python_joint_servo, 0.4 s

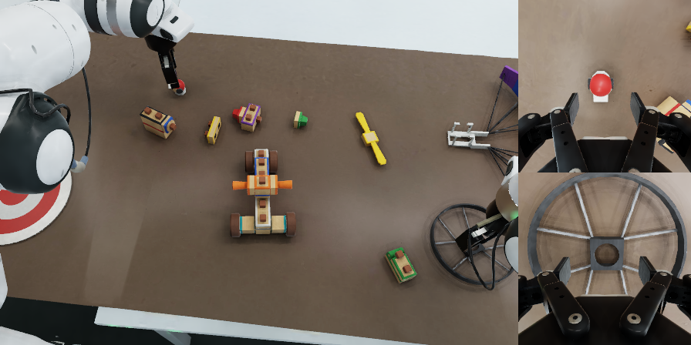R joints 35 -34 -41 -164 -31 134 -5, 336 -409 43, 0 0 -100, 49 -87 0, 76. L joints -14 32 0 -84 -3 118 65, 701 307 67, -1 -3 -100, -95 -30 2, 67. Camera -7 8 859, 49 6 -87, 10 -99 -1
right.servo_j([0.619, -0.596, -0.712, -2.863, -0.548, 2.336, -0.080])
right.gripper.move(0.076)
left.servo_j([-0.239, 0.562, -0.002, -1.473, -0.045, 2.055, 1.129])
left.gripper.move(0.067)

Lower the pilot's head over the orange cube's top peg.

right.servo_j([0.621, -0.591, -0.712, -2.856, -0.548, 2.333, -0.077])
right.gripper.move(0.077)
left.servo_j([-0.242, 0.562, -0.004, -1.483, -0.040, 2.085, 1.132])
